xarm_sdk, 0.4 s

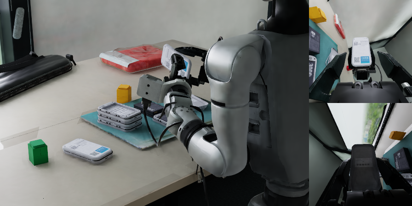R 339 -40 141, 79 58 20, 24 0 -97, 59. L 307 3 135, 80 -57 20, -25 -1 97, 74. Camera -626 849 550, 71 -60 -37, -65 -76 0
right.set_servo_cartesian([339.4, -40.0, 140.9, -78.5, -7.8, -55.6])
right.set_gripper_position(615)
left.set_servo_cartesian([306.6, 3.4, 135.1, 78.4, -8.7, 56.5])
left.set_gripper_position(772)

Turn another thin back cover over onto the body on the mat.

right.set_servo_cartesian([338.7, -38.6, 141.9, -78.4, -7.9, -55.3])
right.set_gripper_position(498)
left.set_servo_cartesian([306.8, -3.0, 134.9, 78.9, -8.8, 56.0])
left.set_gripper_position(776)
